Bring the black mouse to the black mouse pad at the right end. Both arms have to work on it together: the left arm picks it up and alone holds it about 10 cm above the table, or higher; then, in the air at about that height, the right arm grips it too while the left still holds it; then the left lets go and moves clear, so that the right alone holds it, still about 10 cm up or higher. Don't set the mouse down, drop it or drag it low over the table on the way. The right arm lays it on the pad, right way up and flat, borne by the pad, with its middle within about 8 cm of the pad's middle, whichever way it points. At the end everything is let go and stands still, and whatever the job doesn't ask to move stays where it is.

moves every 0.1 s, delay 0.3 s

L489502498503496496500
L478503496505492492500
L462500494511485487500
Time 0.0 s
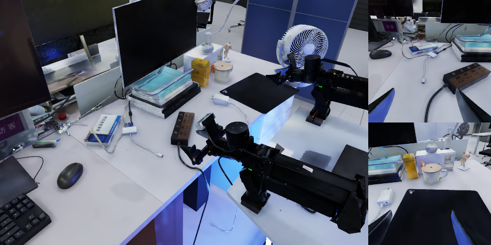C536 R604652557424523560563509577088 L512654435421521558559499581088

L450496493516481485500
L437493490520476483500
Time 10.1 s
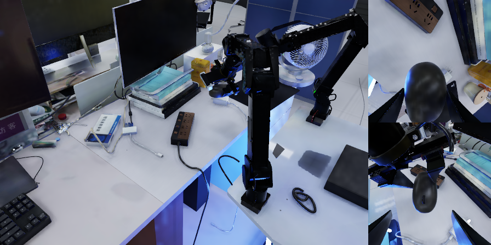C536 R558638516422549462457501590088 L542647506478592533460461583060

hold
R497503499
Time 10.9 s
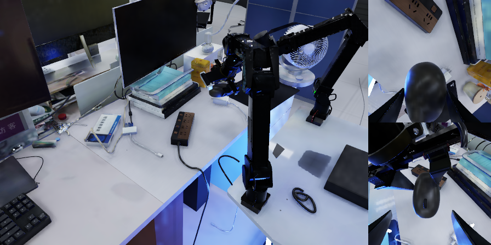C536 R554641513423549460454501589088 L542647506478592533460461583060

R487511498
R490506500
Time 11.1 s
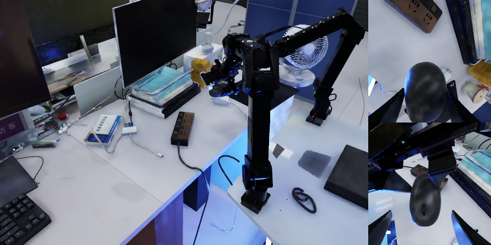C536 R550644511423549459454502589088 L542647506478592533460461583060

R492503501
R495501501500501501460
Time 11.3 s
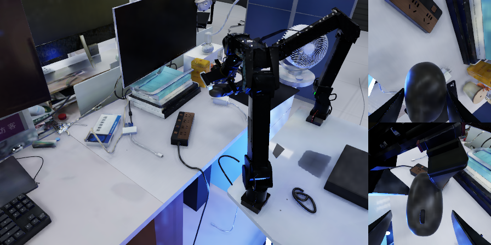C536 R548647510424550459453502588088 L542647506478592533460461583060

R497500502500501501460
R498499502500501501460
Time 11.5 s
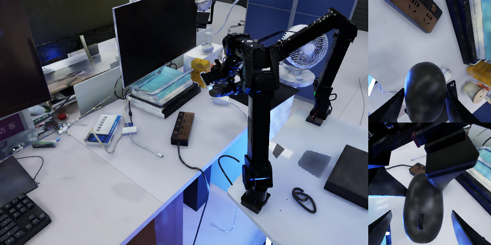C536 R547648510423550459454501589088 L542647506478592533460461583060

R499499501500501501460
R499499501500501501460
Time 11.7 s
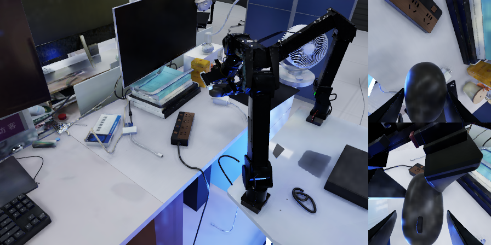C536 R547648510423550459454501589059 L542647506479592533460461583060

R499499501500501501460
hold
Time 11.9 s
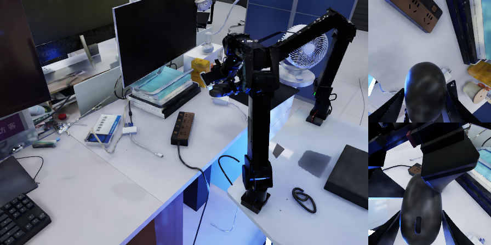C536 R547648510423549459454501589059 L542647506479592533460461583060

hold
hold
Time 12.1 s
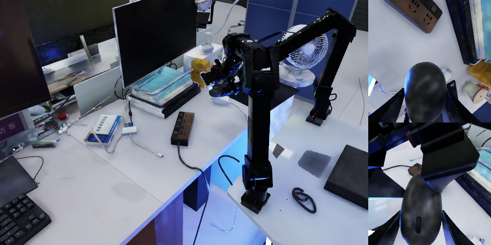C536 R547648510423549459454501589059 L542647506478592533461461583060

hold
L500501500500500500529
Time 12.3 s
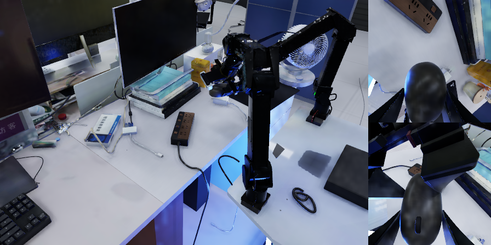C536 R547648510423549460454501589059 L542647506478592533461461583060

L500501500500500500529
L500501500500500500524
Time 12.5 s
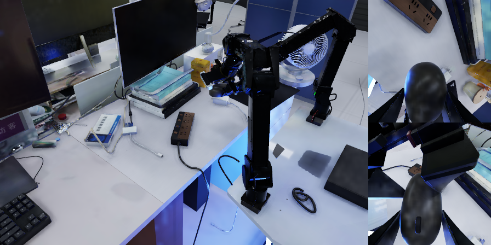C536 R547648510423549460454501589059 L542647506478592533461461583060

L501501498499501500505
L501501498
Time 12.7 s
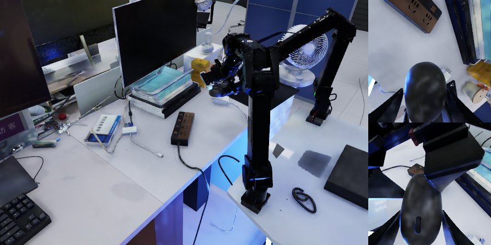C536 R546648511422549460455501589059 L542647507478592534460460582082

hold
hold
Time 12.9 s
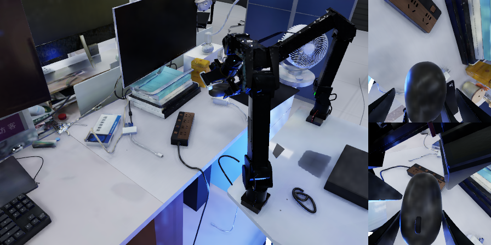C536 R546648511422549460455501589059 L542647507478592534460460582087

L492495492
L484488486
R508500507500502500490 L467481476
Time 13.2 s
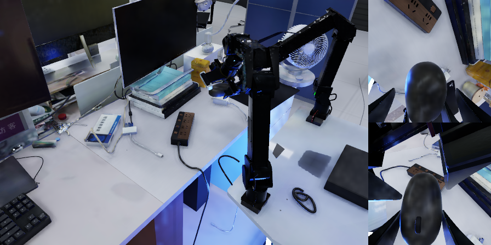C536 R546648511422549460455501589059 L542647507478592533460460583087

R516500515500505500490 L457479470
R528499528500511500490 L458483471
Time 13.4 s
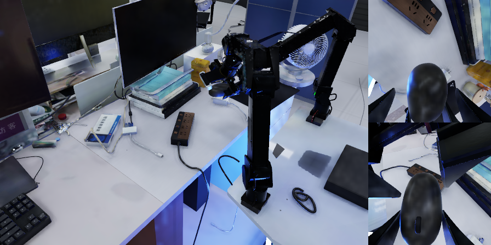C536 R546648511422549460455501589059 L539645504478592533460460583087

R536500537500515500490 L467489477
R543502546500518499490 L480494486
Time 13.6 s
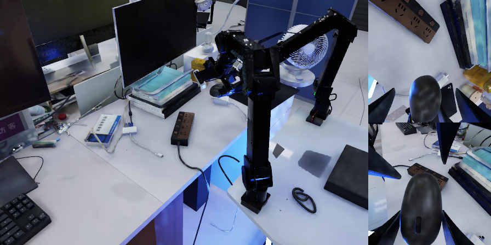C536 R549648513421549462457501590059 L531640498478592534459460582087

R548503550499520498490 L486495491
R551504550499521498490 L494497497
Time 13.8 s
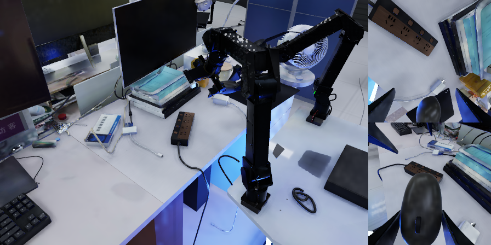C536 R556647519418548469465500594059 L523638493478592533459460582087

R551504548499520499490 L499498499
R551505548499519499490 L502499501
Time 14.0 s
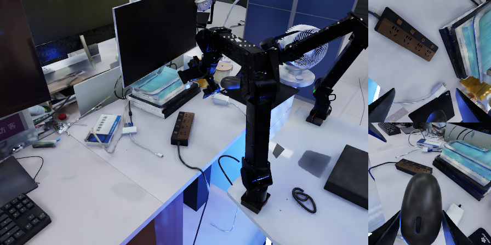C536 R565647530414548481478500598059 L520637491478592533460461583087

R551504547499518499490 L502499501
R550512545498519499490
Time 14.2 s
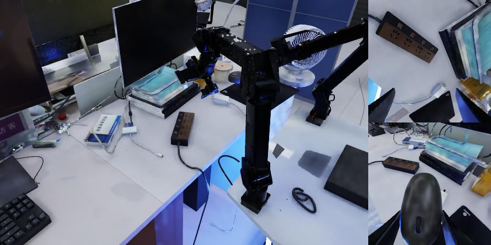C536 R574647540412548494493500600059 L519637491478592533460461583087

R549519543498520499490
R542537536498515499490
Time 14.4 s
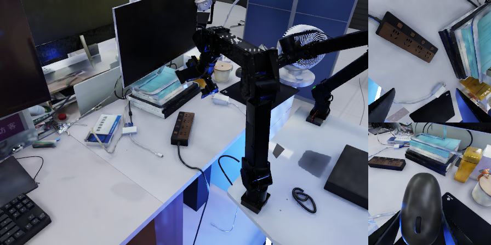C536 R584647551412547506507500600059 L519636491478592533460461583087

R534548530499509500490
R521551518
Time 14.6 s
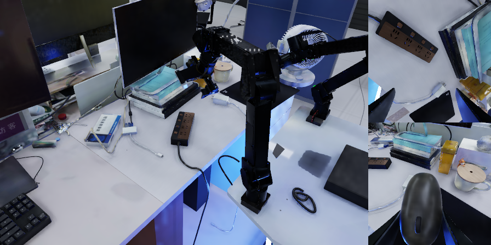C536 R594651560414548519522501598059 L520636491479592533460461583087

R510544512
R503534506503497502490
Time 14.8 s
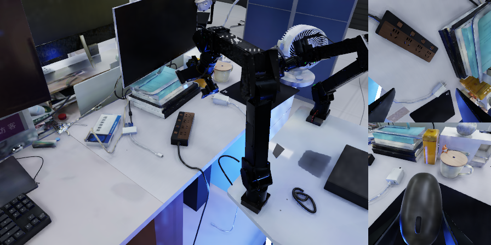C536 R601661566417550524530503595059 L520636491479592533460461583087

R502528505503498502490
R500521503503499502490
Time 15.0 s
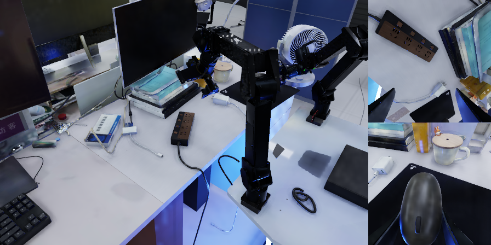C536 R603671568417550525531504595059 L520636491479592533460461583087

R500517501
R500510501
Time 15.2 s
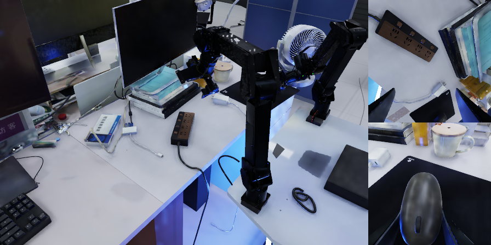C536 R604677569417550525530503595059 L520636491479592533460461583087

R500507501
R500504500
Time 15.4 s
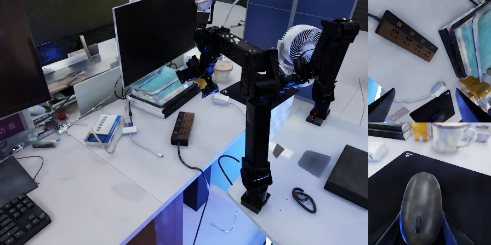C536 R604680570416549525530502595059 L520636491479592533460461583087

R501504499
R502504499
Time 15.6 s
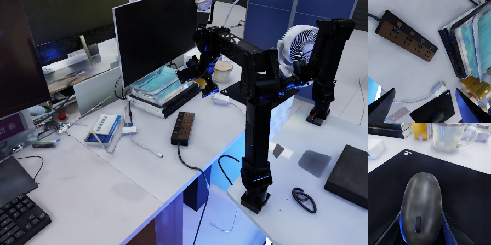C536 R604681570416547526529501596059 L520636491479592533460461583087

R502504498
R502504498
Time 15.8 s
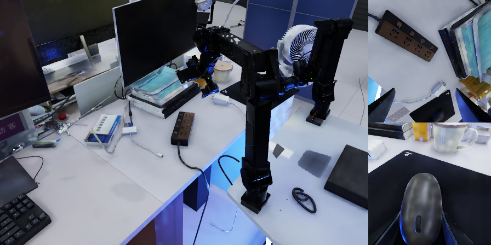C536 R604681570415547525529500596059 L520636491479592533460461583087

R502504498
R502504498
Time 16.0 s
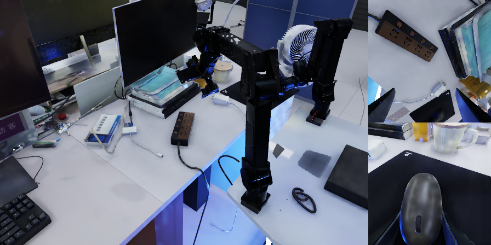C536 R604681570415547526529500596059 L520636491479592533460461583087

R502503499
R501503499
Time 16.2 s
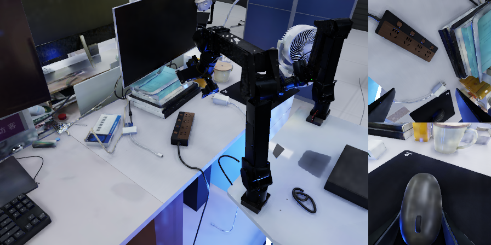C536 R604681570415547526529500596059 L520636491479592533460461583087

R501503499
R501503499
R501503499
R501503499
R501503499
R501502499499500499530
R501502499499500499530
R500501499499500500524
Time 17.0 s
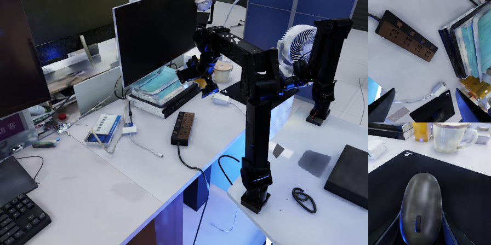C536 R604681570415547525529500596059 L520636491479592533460461583087

R499497503502500500506
R500497504
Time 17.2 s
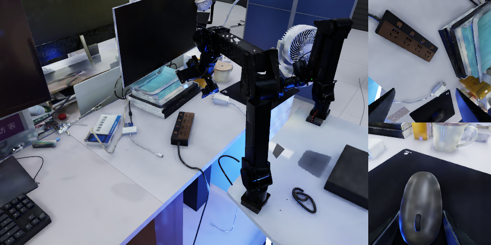C536 R604683569416549524529503596082 L520636491479592533460461583087

R500497503
R499497501
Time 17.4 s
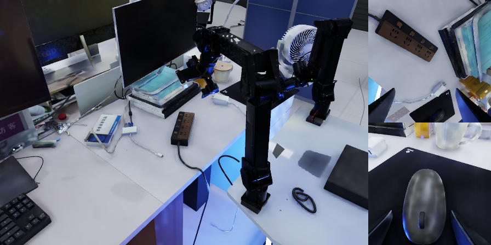C536 R604683569416549524529502596087 L520636491479592533460461583087

R503486499
R507475497
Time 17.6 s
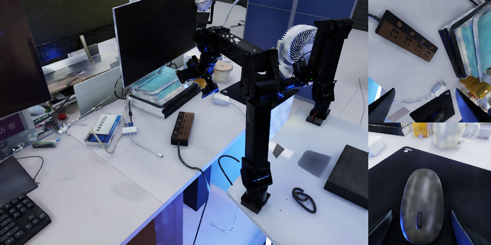C536 R604683570417549525530502595087 L520636491479592533460461583087

R513460492
R517451487497497501500
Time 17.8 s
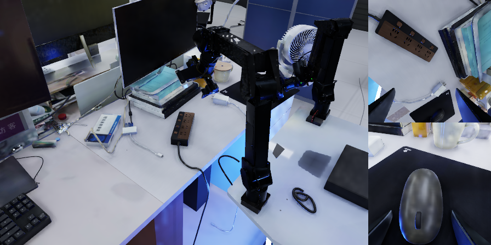C536 R605681571417549527531501595087 L520636491479592533460461583087

R515457485496497501500
R511469484495497501500
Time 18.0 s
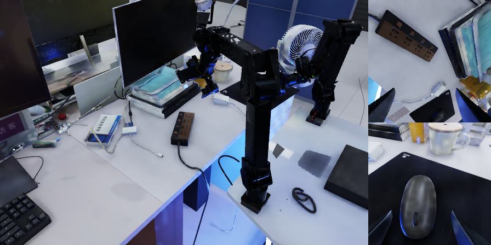C536 R608673571417548529532498595087 L520636491479592533460461583087

R504485488496497502500
R499492493499497502500
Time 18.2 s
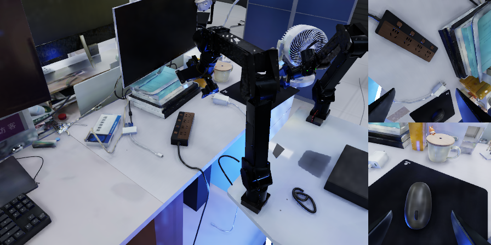C536 R611664570417548529532498595087 L520636491479592533460461583087

R498496496
R498496498
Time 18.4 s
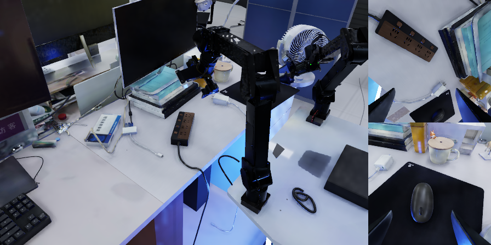C536 R613661568417549527531501595087 L520636491479592533460461583087

R498496498
R497496498
